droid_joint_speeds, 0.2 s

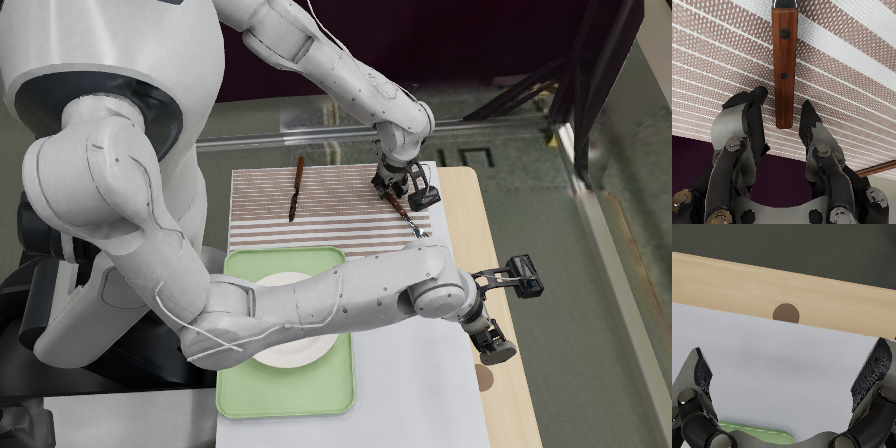R joints -61 -75 80 -82 -75 -1 66, 554 -251 195, 55 8 -83, 16 -99 1, 121. L joints 35 -87 -24 -23 62 -34 -55, 436 203 17, -6 11 -99, -88 -48 0, 25. Camera 244 -753 1202, 5 59 -81, 100 -6 1

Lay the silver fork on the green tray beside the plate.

[0.00, 0.00, 0.00, 0.00, 0.00, 0.00, 0.00, 0.00, -0.01, -0.01, 0.00, 0.03, 0.00, 0.01, 0.02, 1.00]
